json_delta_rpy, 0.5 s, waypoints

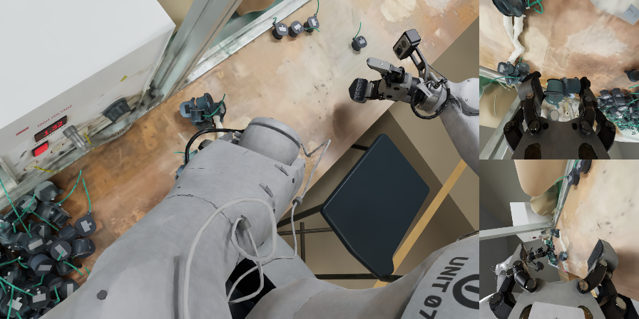R 256 -465 120, 80 46 -38, -30 -23 -93, 120. L 307 -46 89, 7 -8 -99, -42 90 -10, 67. Camera 358 199 764, -10 -43 -90, -61 -68 40

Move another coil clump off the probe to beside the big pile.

{"right": {"position": {"x": 0.0, "y": -0.2, "z": 0.1}}, "left": {"position": {"x": 20.3, "y": 127.7, "z": -36.7}, "rotation": {"roll": 0.2, "pitch": -0.3, "yaw": 7.5}, "grip": 0.22}}
